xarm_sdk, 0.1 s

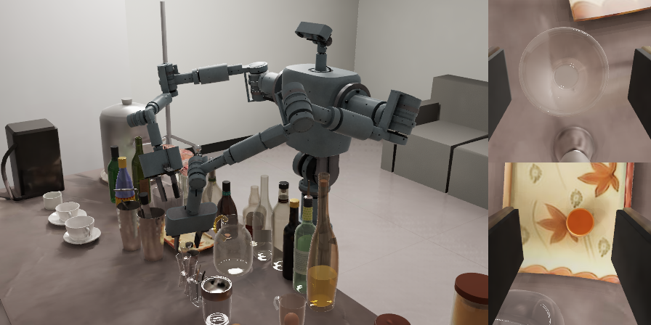R 532 -194 155, -3 38 -92, 100 9 0, 47. L 604 59 91, -8 -44 -90, -98 20 -1, 62. Camera 1333 1480 958, -52 -78 -34, -83 56 0
right.set_servo_cartesian([532.1, -193.8, 154.8, 180.0, -22.6, 95.1])
right.set_gripper_position(453)
left.set_servo_cartesian([603.7, 58.8, 90.8, -179.4, -26.3, -101.9])
left.set_gripper_position(598)

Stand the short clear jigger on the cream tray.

right.set_servo_cartesian([526.7, -209.4, 205.5, 180.0, -27.8, 89.6])
right.set_gripper_position(446)
left.set_servo_cartesian([602.4, 52.8, 77.7, -179.7, -26.6, -101.4])
left.set_gripper_position(549)
